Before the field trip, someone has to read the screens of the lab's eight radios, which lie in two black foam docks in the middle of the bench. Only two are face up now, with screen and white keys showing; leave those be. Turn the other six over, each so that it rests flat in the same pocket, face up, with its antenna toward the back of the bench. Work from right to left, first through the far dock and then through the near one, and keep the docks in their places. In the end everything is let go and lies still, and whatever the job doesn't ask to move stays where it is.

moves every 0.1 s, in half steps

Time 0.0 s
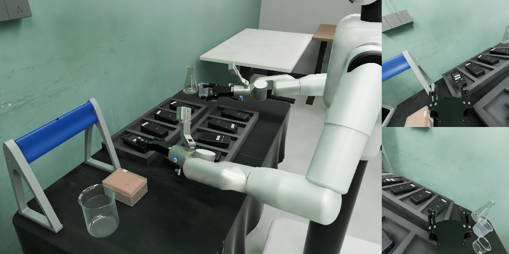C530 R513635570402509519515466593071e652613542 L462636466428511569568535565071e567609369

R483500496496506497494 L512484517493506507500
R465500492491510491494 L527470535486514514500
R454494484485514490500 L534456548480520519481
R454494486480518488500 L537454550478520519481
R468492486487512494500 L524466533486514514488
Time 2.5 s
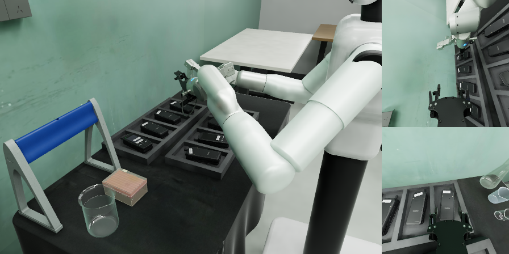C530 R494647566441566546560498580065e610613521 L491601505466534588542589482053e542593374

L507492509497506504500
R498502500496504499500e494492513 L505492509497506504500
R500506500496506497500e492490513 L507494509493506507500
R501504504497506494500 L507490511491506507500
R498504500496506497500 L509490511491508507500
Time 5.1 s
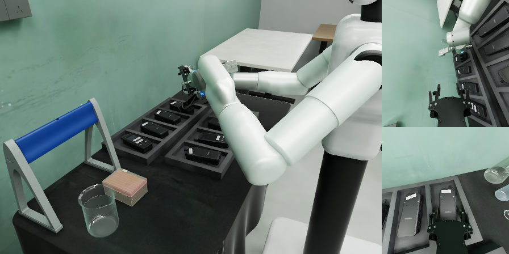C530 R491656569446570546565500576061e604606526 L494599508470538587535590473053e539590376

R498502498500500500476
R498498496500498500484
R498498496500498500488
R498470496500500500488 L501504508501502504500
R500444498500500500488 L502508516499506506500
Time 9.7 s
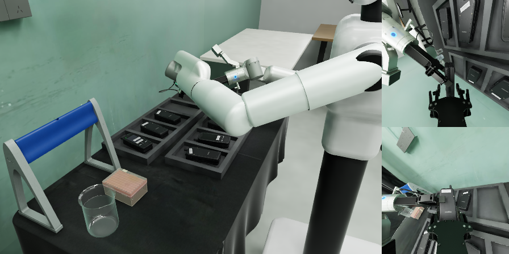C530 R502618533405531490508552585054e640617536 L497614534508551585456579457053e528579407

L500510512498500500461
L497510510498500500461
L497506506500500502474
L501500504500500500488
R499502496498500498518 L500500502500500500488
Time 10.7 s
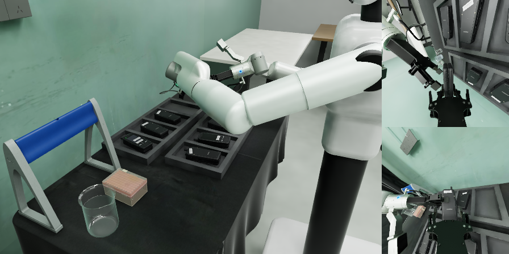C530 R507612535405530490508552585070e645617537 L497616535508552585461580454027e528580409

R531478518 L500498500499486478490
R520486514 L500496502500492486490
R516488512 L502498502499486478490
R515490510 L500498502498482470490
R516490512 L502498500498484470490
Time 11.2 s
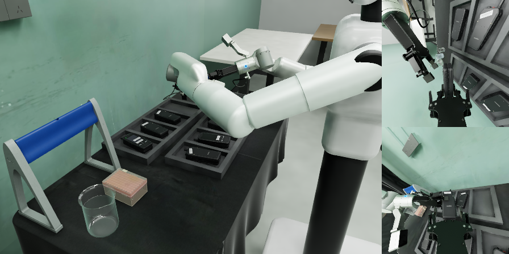C530 R512608537405530490508552585070e648616538 L497616535508552585485585449027e530582410

R513492510 L500496500499484474490
R511494511 L498498500499484476490
R511494509 L502498502499486476490
R511494511 L502496502499486476490
R507496507537488503500 L502496502497466446490
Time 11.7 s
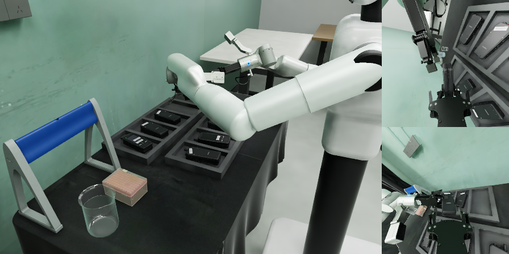C530 R515606538405530490506548588070e650614541 L496616535507552585517583447027e531585410

R505500505573478507500 L502496502493448414490
R502502504596470508500 L506498501494444404490
R502502502604466509500 L504496503494444406490
R502504504608466508500 L506496501497458430490
R502506504608466508500 L506494503498472452490
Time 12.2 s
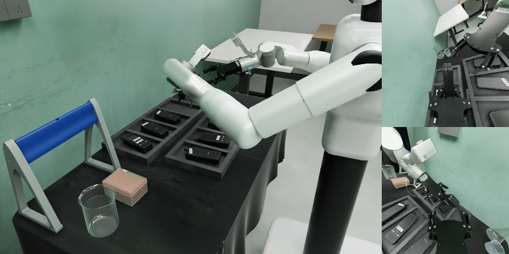C530 R515606538405530490481472594070e655599557 L496616535507552585584543466027e536591413

R501502504606466510500 L504494501499488476490
R501500506606466510500 L502494504501498494490
R501502506606468510500
R499500506606468510500
R499500506604466511500
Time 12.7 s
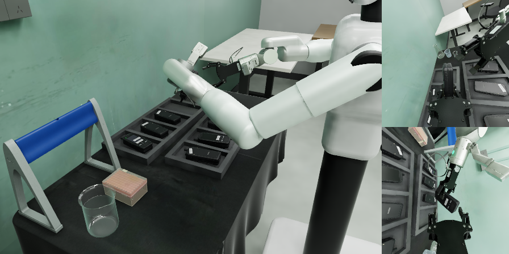C530 R515606538405530489469406510070e654584566 L497616535508552585589534471027e536592413

R499498506604466511500
R499498508606468510500
R499496506604468511500
R499496504596470512500
R499498504588472511500
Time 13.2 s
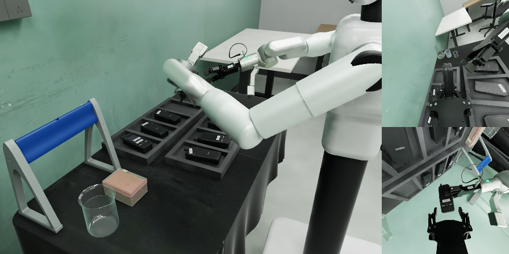C530 R515607539405531490488438423070e652577568 L497616535508552585589534471027e536592413

R500498502547484506500
R501496504510496501500
R498496502
hold
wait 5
R480506501
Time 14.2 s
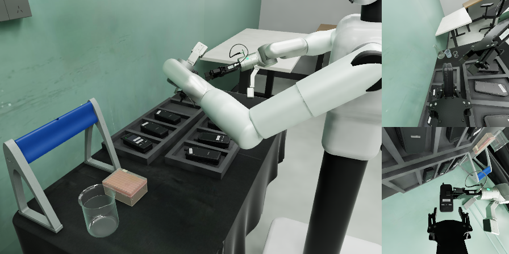C530 R514606539405531490492448415070e651576569 L497616535508552585589534471027e536592413

R462514503
R452516500
R449516496498498500500
R451514494
R455514496
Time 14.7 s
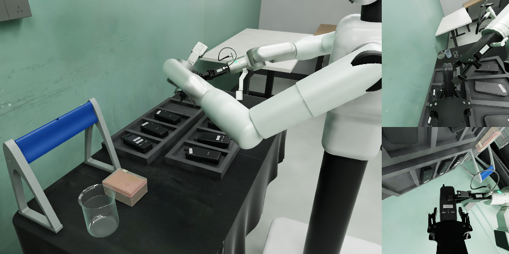C530 R503610539405531489493447416070e642581567 L497616535508552585589534471027e536592413

R467510496
R475506497
R488504498500500500471
R496502499500500502471
R500502500500500500480
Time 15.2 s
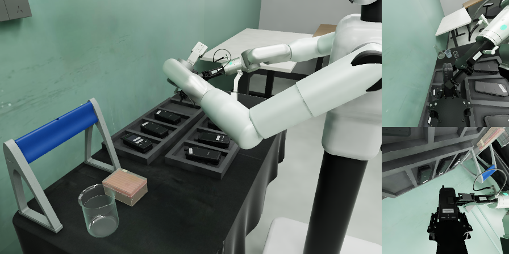C530 R499611539405530489493447416054e637582566 L497616535507552585589535471027e536592413

R502502500500500500488
R502502500500500500488 L502500498500500500526
R502502500500500500488 L502500498500500500526
L499490478500500500520
L497480458
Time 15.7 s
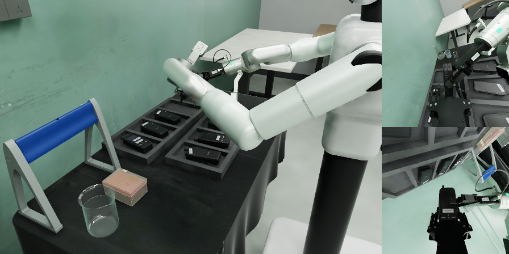C530 R499611539405530488493447416054e637582566 L497615534508552585589535471051e536592412

L494476456500498498500
L495482464501496496500
R500500500469510496490 L498486470503488490500
R500500500438520492490 L498488470504482481500
R498498500414528491490 L500486472505478477500
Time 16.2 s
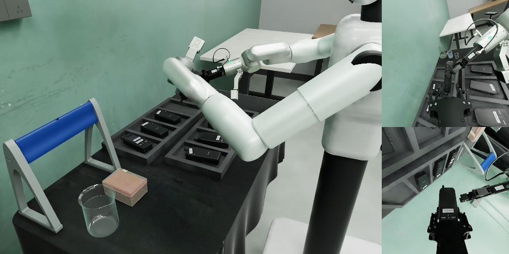C530 R499611539405531489483424437054e638585565 L496609525504549587595525481052e538596403

R498498498400532489490 L500488470507476475500
R498500498394534488490 L504490469509478475519
R498500498394534488490 L504494469509478475519
R500500498394534490490 L504494467509478473512
R500500498394534490490e505562459 L506494467509478473500
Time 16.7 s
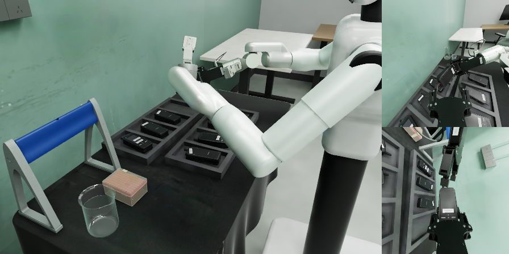C530 R499611539405530489468408523054e639594560 L496606518498543590600505500070e544603398

R499498496408528490490e500558456 L504496467509478475500
R499498494420524492490 L508498469509478473500
R495510509449522494490 L510498470511480472500
R493524523473522495490 L512498470513480472500
R491536537481524492490 L510502468513480472500
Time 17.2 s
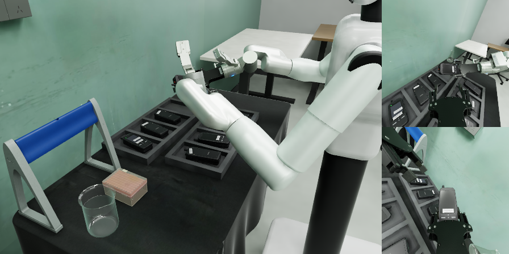C530 R498615542406532496476441577054e638605551 L497605510489535593595478520070e556612396

R489538540479526491490 L512502470513480472500
R487538542477528491490 L512502470513480472500
R487538540477528491490 L514502470515482472500
R489540540477528491490 L514504470514482470500
R489540538477528493490 L512506470514482470500
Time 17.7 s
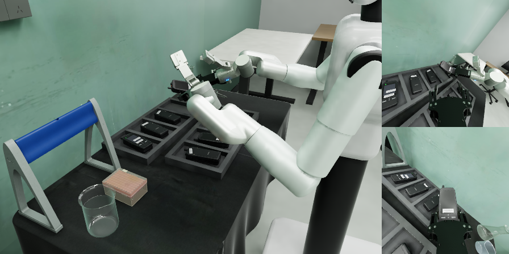C530 R496625554410542512493459591054e633610544 L500605502481528594582452531070e572619399

R488542536477528493490 L514504470517484472500e559518504
R488544536475528491490 L514506470517484472500e556514499
R488544534475528491490 L514512470513484472500
R486542534477530493490 L515510472515484472500
R485544528477528493490 L515508472517484472500
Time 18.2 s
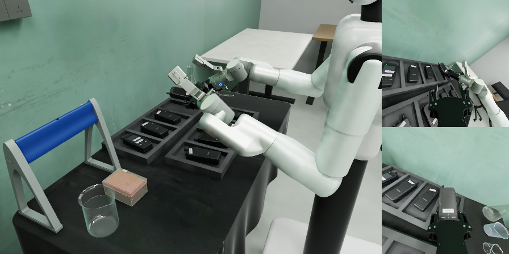C530 R494638564419553526515477596054e625613535 L503607495474520594562429532070e587622403

R487546524477528491490 L514510470518486469500e557504501
R490540517477528491490 L515510472518486469500e551502491
R491536509477528493490 L514516470515486472500
R492530503477528493490 L517512472517488472500
R492528499475528493490 L515512472518488471500
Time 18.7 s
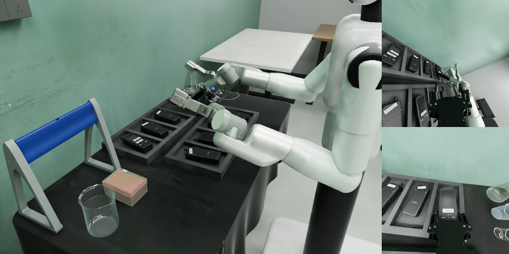C530 R494649568433566534539493592054e614613526 L506609488467512594538411525070e601622406

R491520495479524495490 L511510476520488471500e546494500
R491516495483520496490 L512508480520488471500e541494493
R493512495490510499490e486490502 L512512482517490474500
R493510495e500494516 L508508487519490473500
R499506504 L505506491512494484500e515498478
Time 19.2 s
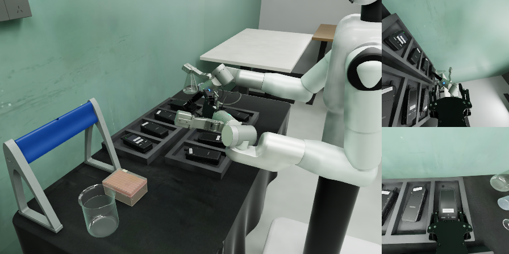C530 R493654568439571534549500587054e609612523 L508609484460503592514401510070e611621408

R496506501 L505508491510496485500e513500474
R496508499 L509508491513496478500
R496510499 L509510491512496480500
R496512499 L509508489509496489500e513498464
R498508498500500500514e504496516 L505506491503498496500e501502445
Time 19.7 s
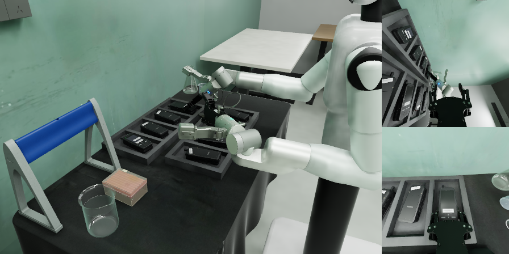C530 R493656568439571534549500587054e609611523 L509610481457500590500400500070e614620404

R498500498500500500512e504496518 L510508499
R496496502502498500509 L506502503
R496498501 L504498501e498500484
Le498500484
hold
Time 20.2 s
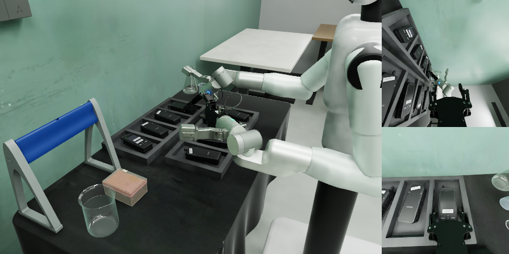C530 R493656568439571535549500587064e610611525 L510611481457500590500400500070e614620399

hold
hold
hold
hold
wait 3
R500476500
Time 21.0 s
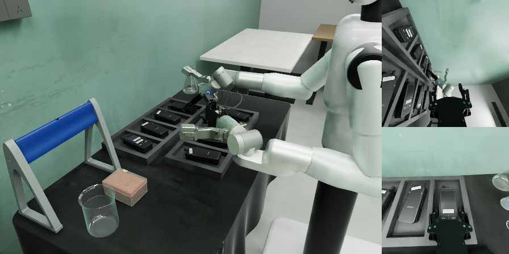C530 R493656568439571534548500587064e609611525 L510611481458500591500400500070e614620398

R500452500
R489442491
R479450479501502504500
R469470460501502504500
R464484454501504504500e476488485
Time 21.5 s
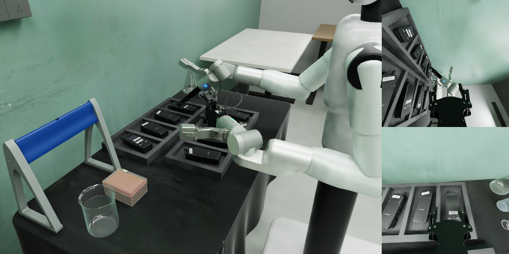C530 R488646563438570535550500587064e606609522 L510611481458500591500400500070e614620398

R463498450502504504500e476486487
R464502452504504503500
R468506454502506504500
R471506459502506504500
R478506467504506503500e483488490
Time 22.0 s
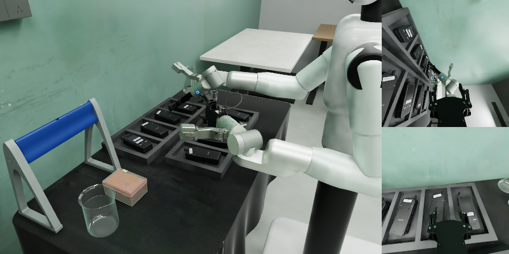C530 R480647552437566540555501584064e600607517 L510611481458500591500400500070e614620398

R480504472504506503500e486488498
R485502480504504503500
R488502483502506504500
R490504483502506504500
R490504485504504501500
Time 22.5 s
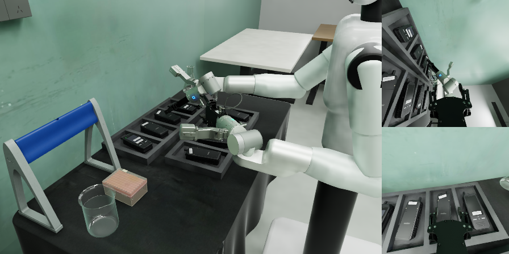C530 R477648548437563546559500581064e598605515 L510611481458500591500400500070e614620398

R490502487502504502500e491488507
R490500487e489486511
R491498495506502501500
R493502493
R497502490
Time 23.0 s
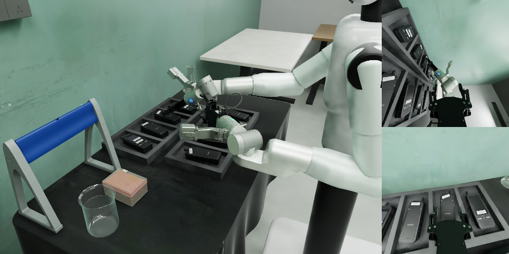C530 R475648545437561548560500580064e595602515 L510611481458500591500400500070e614620398

R498498496e497496506
Re499496508
R501498506
R502500504
R502500504
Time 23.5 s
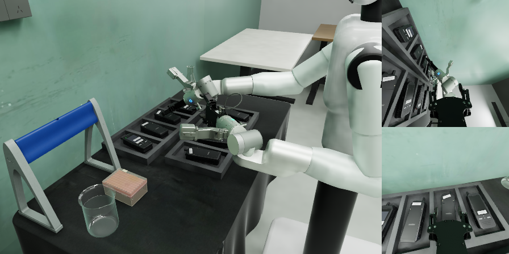C530 R474648544437561548560500580064e595601515 L510611481458500591500400500070e614620398

hold
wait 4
R496510502
R491520507
R487522508 Le487500459
R485518508 Le481500446
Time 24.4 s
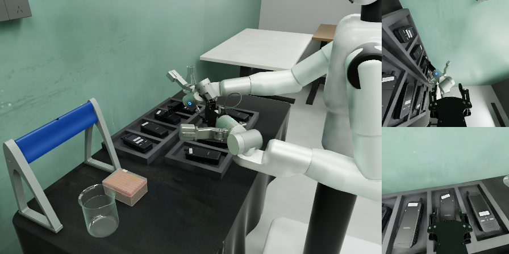C530 R474652546437561548561500579064e593600515 L509610481457500590500400500070e613620396

R485518508 L504504501
R487516508e478468501
R488512504e480472503 Le480498452
R491504507 Le476496441
R494500503502498500477 L504506501
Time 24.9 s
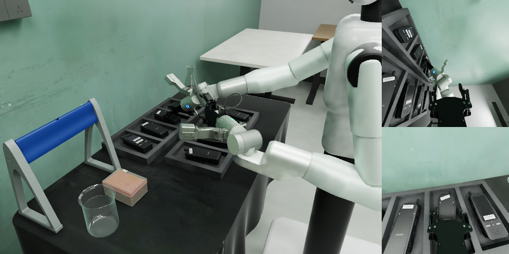C530 R471656548437561548561500579061e589594515 L510611481458500591501400501070e609620387

R496496497500498500477
R496496497500500500484
R498496498500500500488 Le488496471
R498474498500500502488 L499506510e485498474
R498452498498500502488 L503514520
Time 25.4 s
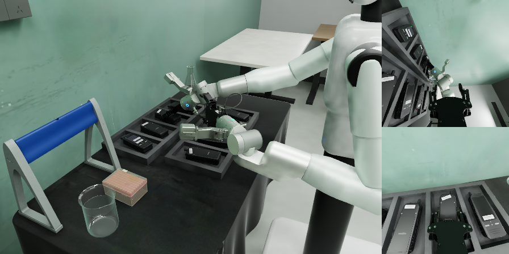C530 R471655548438562548561499580054e589594515 L510611482457500590500400500070e608620385

R498444498487498510490 L501516526
R500446498476498517490 L499514526
R510452499470498520490 L499512526e481502492
R513452492470498520490e545526549 L497510525e478502489
R518454486468498520490e546526544 L499512526
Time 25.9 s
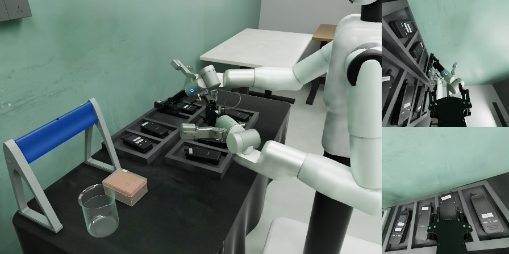C530 R472642545429562533557524578054e598601525 L510614488458500591500400500070e605620385

R520456483472496520490 L497512527
R523462479470496520490 L497512527
R527464474468498520490 L495510525e477502497
R529466474466498520490 L495508527e475502495
R529468472466498520490 L495510527
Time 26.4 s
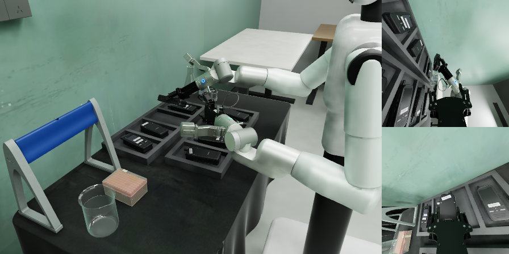C530 R478631538417554513547557568054e611610529 L510617496458500591500400500070e601621387

R531472474468498520490 L493510527
R530474470468498520490e551528502 L491508525
R531478472468498520490e550526500 L491506525
R529480476470496520490 L491506525e472502500
R526484481468498520490 L491506525e469500498
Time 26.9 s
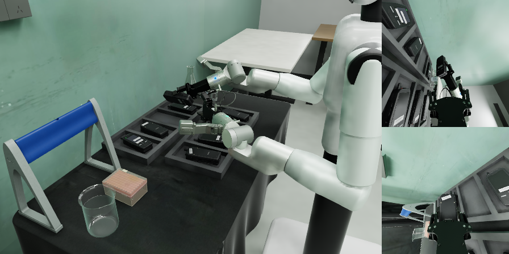C530 R485624530408539497532581549054e623617528 L508619502458500591500400500070e597622391

R522488483468498520490 L491508525
R518490486468498518490 L491506523
R515492490468498518490 L490504519
R511492493466498520490 L490502515e475500497
R509496491466498520490 L490502513e473498493
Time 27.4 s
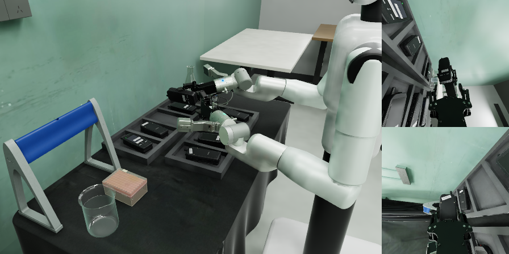C530 R489620526403519486515596524054e630621524 L507619508458500591500400500070e593623393

R506502497481500510490 L495502507
R505500495481498510490 L495502507
R507492493472496518490 L491502507
R509498493472498516490 L489502511
R509500493475500511490 L489502511
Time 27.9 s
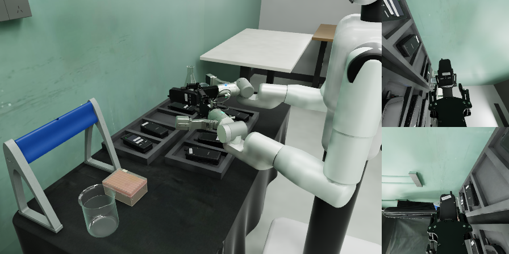C530 R491619525402503481502600504054e633622521 L505619511458500591500400500070e590623394

R503496496485500508490 L493504505e483498492
R500500500 L496504501e486498488
L498506496
L498504496
L496504497
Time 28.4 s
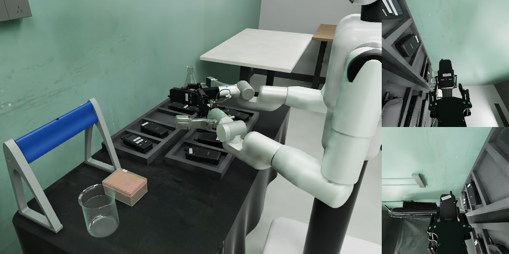C530 R492619524402500481500600500054e633623519 L505619511458500591500400500070e588622393

L496502497
hold
hold
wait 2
L494504513
L487506526500500498500
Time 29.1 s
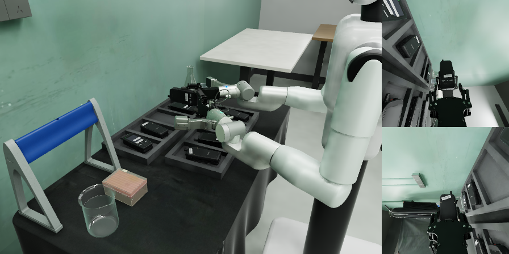C530 R492619524402500481500600500054e633623519 L504620512458500591500400500070e587622394

L484504534
L482502535
L485502528e470496514
Re504496514 L487500522e469496506
Re504496514 L494500513498500500471
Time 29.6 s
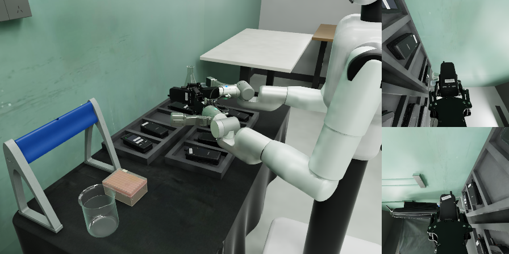C530 R491619525402500481500600499054e633623520 L500621519457501590499400501065e581622398

R502504498 L499500504500500500471
L502502500500500498481
L502502500500500498489
R502500498500500500517 L502502500500500500489
R502500498500498500517 L500502500500500500489e489498491
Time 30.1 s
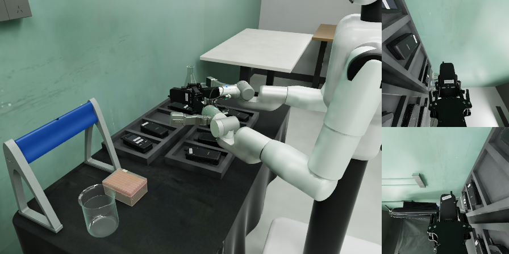C530 R492619524402500481500600500056e634623520 L500621519457501590499400501053e581622399

R525500505500498500514 Le487496490
R548504512
R552506513
R544508510
R538506511 L491506509491502505490
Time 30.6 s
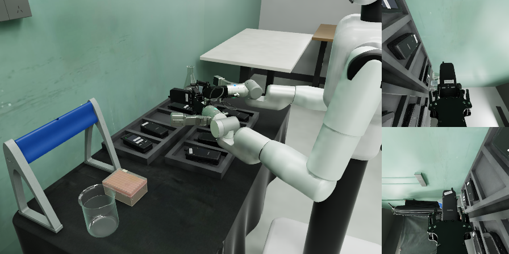C530 R501618526402499480499600500070e643623522 L500621520458502590499400502053e579621398

R536506512 L484514520481502512490
R536502513 L481518525472504518490
R536502515 L481520527468504520490e446484507
R535500518 L479516525469504522490
R532500516 L479518525469504522490
